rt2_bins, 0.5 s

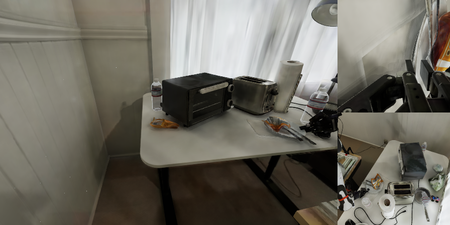R 375 -61 23, 43 75 -51, 21 46 86, 16. Camera -81 684 413, 87 -17 -46, -19 -98 0

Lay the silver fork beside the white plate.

0 112 110 142 112 132 131 210
